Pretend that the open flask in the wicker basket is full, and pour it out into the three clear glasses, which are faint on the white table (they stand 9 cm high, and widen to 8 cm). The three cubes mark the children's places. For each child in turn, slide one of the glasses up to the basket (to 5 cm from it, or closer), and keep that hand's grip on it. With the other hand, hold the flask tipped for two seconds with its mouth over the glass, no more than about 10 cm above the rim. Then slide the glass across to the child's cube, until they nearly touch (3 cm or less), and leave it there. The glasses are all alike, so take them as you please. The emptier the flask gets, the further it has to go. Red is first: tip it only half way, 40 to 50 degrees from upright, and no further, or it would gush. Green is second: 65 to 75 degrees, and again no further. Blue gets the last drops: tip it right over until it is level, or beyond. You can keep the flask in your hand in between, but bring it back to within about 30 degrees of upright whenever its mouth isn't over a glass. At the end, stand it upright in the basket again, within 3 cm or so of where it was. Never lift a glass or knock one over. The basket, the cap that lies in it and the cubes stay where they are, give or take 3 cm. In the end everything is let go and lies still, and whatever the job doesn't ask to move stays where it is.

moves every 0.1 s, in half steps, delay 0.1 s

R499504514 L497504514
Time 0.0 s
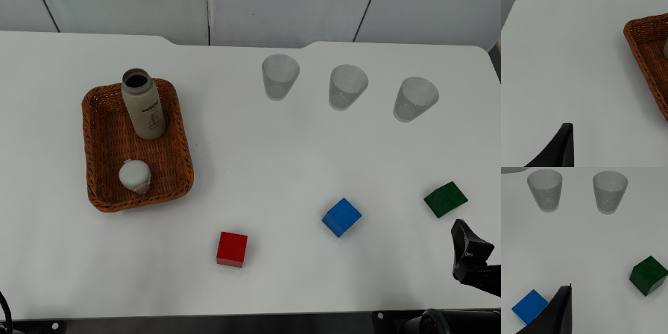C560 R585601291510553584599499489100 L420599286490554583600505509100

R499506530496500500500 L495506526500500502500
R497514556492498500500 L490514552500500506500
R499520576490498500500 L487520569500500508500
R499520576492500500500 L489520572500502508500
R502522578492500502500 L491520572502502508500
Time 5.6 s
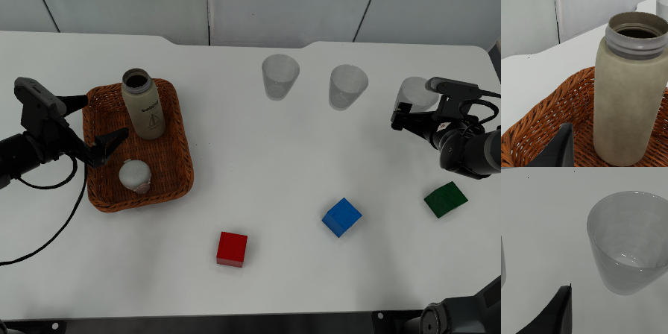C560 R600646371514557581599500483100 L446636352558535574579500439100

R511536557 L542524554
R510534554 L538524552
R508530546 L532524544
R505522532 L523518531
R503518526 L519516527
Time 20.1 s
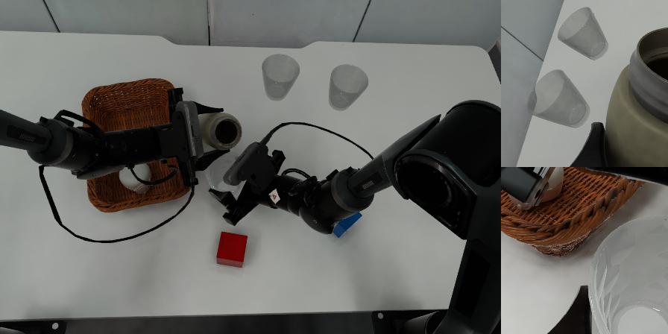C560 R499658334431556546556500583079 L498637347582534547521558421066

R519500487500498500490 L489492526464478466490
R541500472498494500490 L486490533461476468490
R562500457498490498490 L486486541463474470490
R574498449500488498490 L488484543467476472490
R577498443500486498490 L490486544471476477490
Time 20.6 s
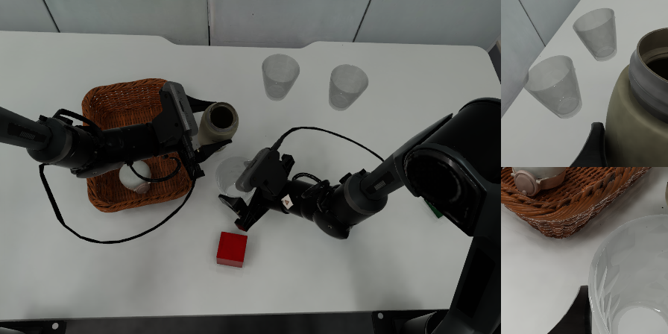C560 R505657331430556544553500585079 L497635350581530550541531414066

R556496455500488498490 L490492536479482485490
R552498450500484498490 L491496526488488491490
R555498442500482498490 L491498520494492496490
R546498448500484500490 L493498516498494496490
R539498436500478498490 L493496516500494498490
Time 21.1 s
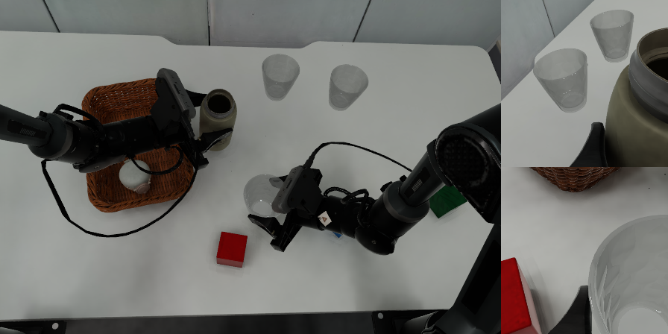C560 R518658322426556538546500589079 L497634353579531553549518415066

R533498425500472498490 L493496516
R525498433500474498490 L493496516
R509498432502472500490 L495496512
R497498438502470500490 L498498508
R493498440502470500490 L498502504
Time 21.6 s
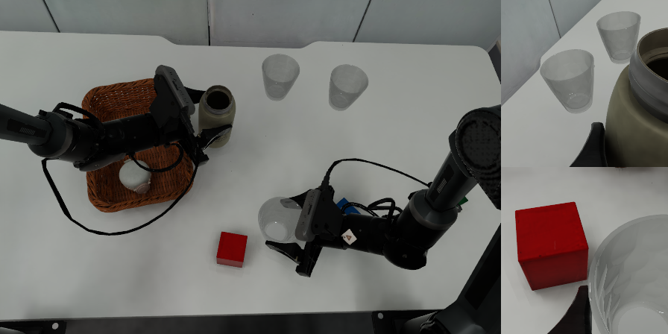C560 R523658310422556526532500595079 L496633355578530554551518416066

R492498448500476500490
R492498458500480498490
R492498464500482498490
R491498468500484498490
R489498469500484498490
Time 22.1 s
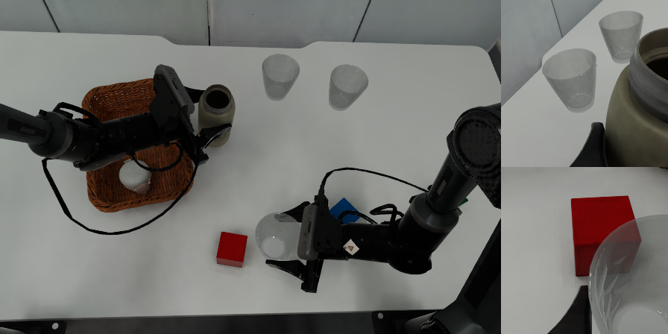C560 R521658303419556516519500598079 L496633355578530555552518416066

R491498472500486500490
R491498472500486500490
R491498474502486500490
R493498478502490500490
R495498484502492498490
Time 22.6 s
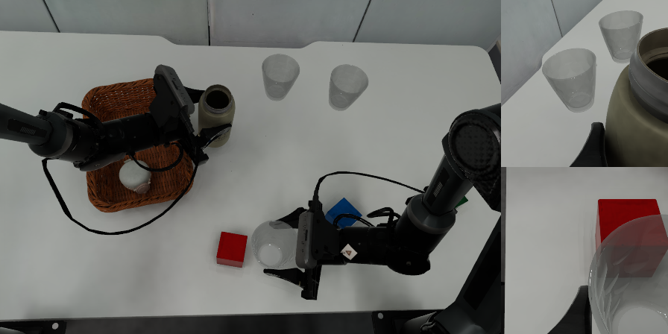C560 R520658299418556511513500599079 L496633355578530555552518416066

R497498486
R498498490
R500498492
R502498494
R502498494
R502498494
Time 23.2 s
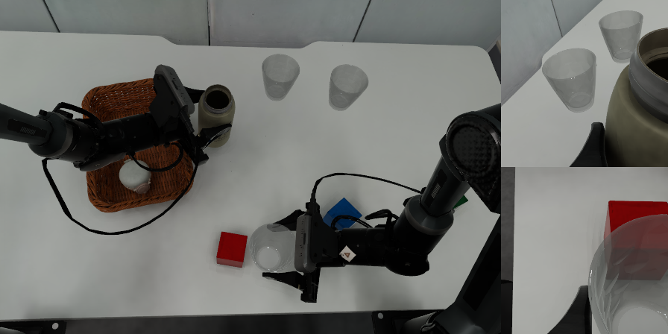C560 R519658298418556509510500599079 L496633355578530555552518416066

R500498496
hold
hold
hold
hold
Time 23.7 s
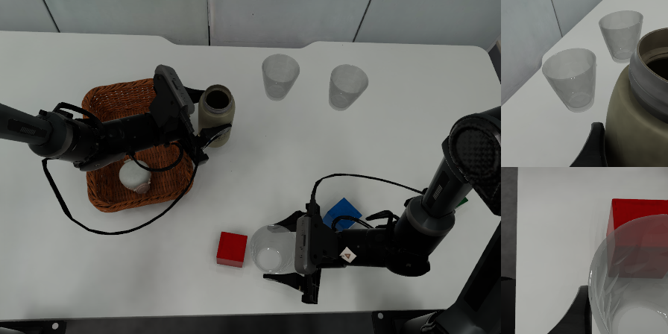C560 R519658297418557508510499600079 L496633355578530555552518416066

R500500500500500502522
R500500500500500502522
R500500500500500502517
hold
R498498502
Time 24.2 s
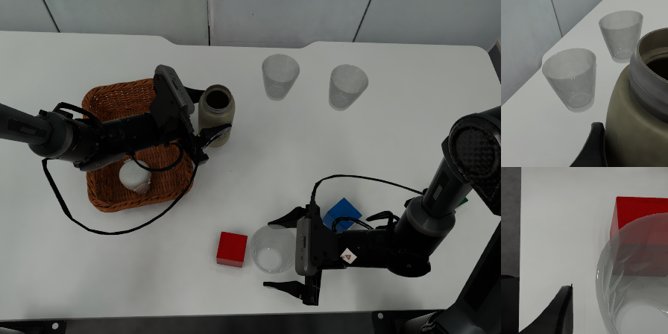C560 R520658297418557507509499600099 L496633355578530555552518416066

R498496504
R496496504
R506486502
R516476501
R536464498502500500500
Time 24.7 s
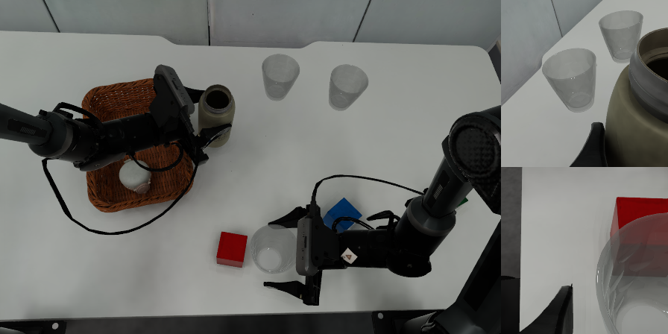C560 R520657297418557508509499600099 L496633355578530555552518416066

R552458494502498496500
R568460499502502494500
R576464503502506492500
R571470523502516494500
R564476541502526494500
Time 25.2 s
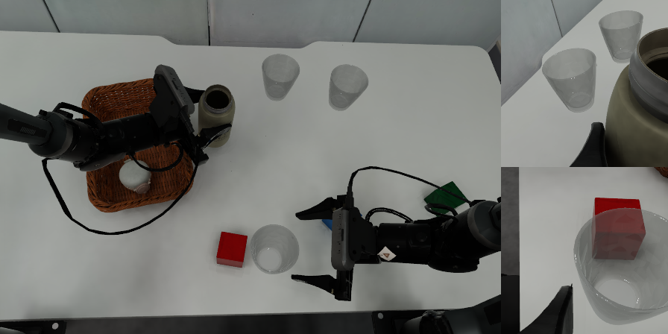C560 R532648298418556512512496599099 L496633355578530555552518416066

R548482544500526496500
R541486560500532498500
R536486578502540498500
R527490561504530498500
R527490571504536500500
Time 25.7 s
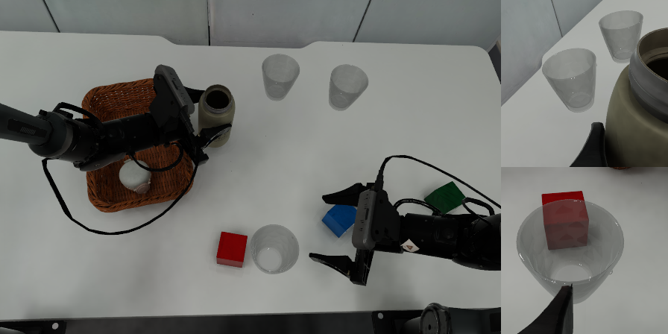C560 R540644307422557526530497595099 L496633355578530555552518416066

R530490583504542500500
R533490600502548500500
R533492604502552500500
R523494573500536500500
R525498571500536502500
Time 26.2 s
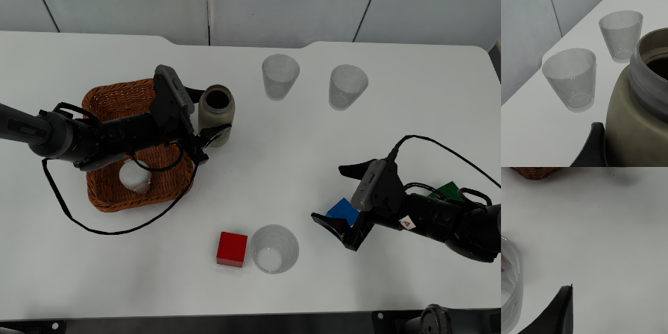C560 R545643322432556547555496584099 L496633355578530555552518416066

R526498579500538502500
R523498567500532500500
R529496573500534500500
R532498578500536500500
R529498569500532500500
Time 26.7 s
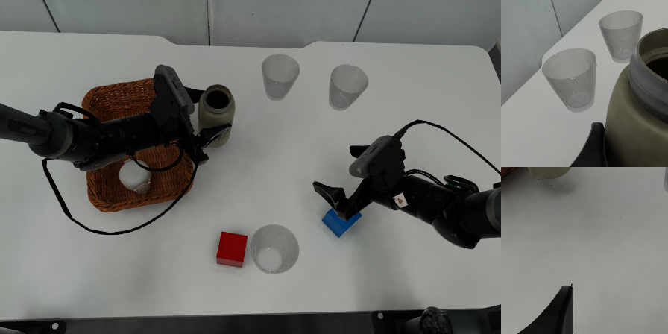C560 R549643335443555561572497570099 L496633355578530555552518416066

R533500574500534500500
R534500580500536500500
R533500574500534500500
R537500576498534502500
R538500580498536502500
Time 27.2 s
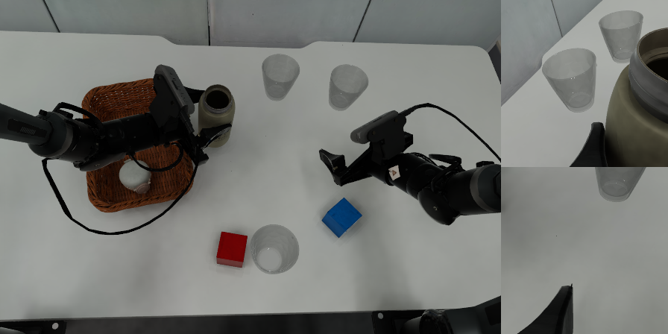C560 R555644349458556572585498552099 L496633355578530555552518416066

R535500574498532502500
R535498572498532502500
R533500568498530502500
R529500563500528502500
R524498551500524502500
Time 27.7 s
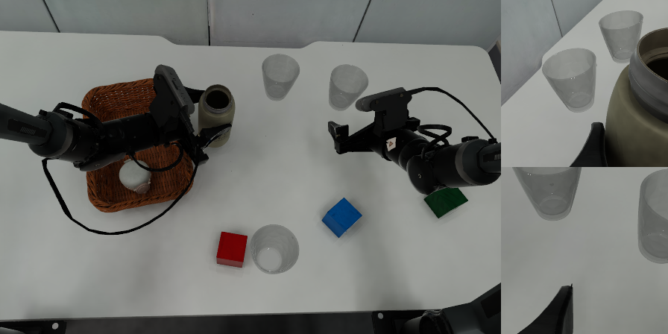C560 R562645363474556578595499533099 L496633355578530555552518416066

R518496543500520502500
R514496537500516502500
R511496531500514502500
R507496526500512502500
R505494522500510502500
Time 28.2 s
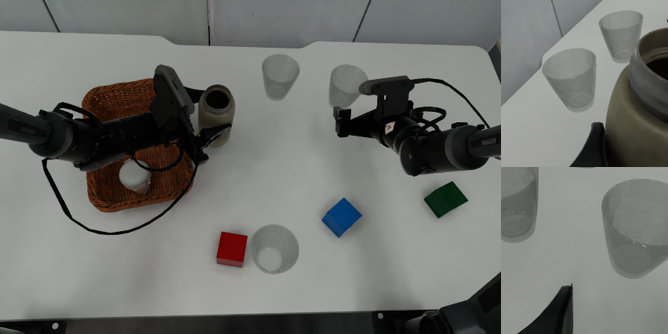C560 R566645371483557581598499521099 L496633355578530555552518416066

R505494522500508502500
R505494522500508502500
R505494522500508502500
R503494516500506502500
R500494510
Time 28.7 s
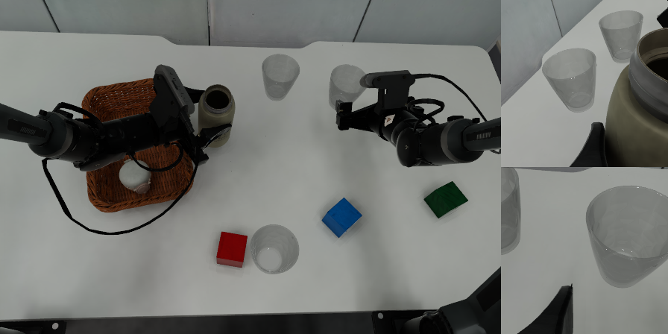C560 R568646374487557581599499516099 L496633355578530555552518416066

R496494508
R496494506
R496494506
R498494506
R498494504
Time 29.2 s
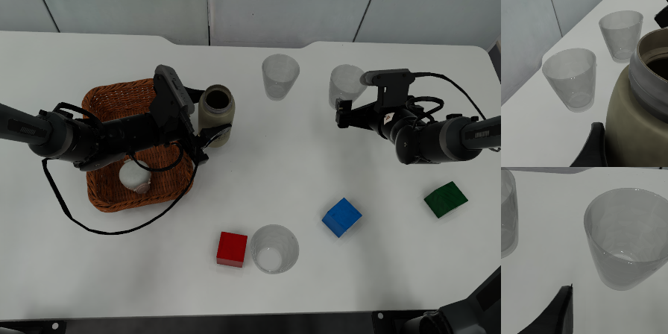C560 R568646375488557581599500515099 L496633355578530555552518416066

R498496502
hold
hold
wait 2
R500502508
R499508516
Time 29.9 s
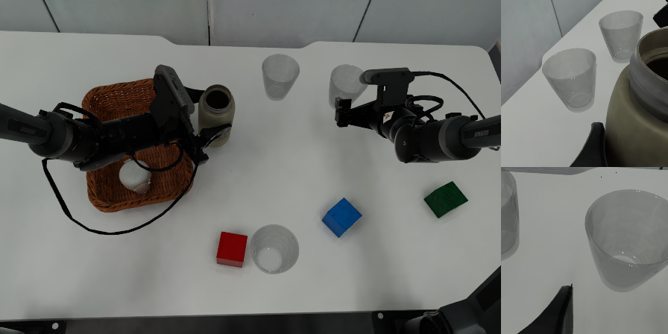C560 R568645375488557581599500515099 L496633355578530555552518416066

R496520534
R494536548
R491542556
R492542554
R492536546
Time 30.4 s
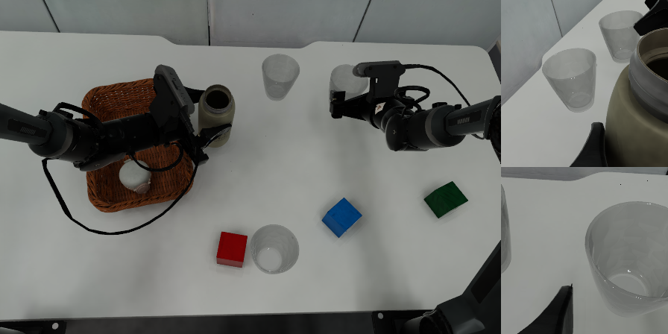C560 R566650384488556582599500515099 L496633355578530555552518416066

R495530532
R497524524
R497522520
R497520520
R497520516
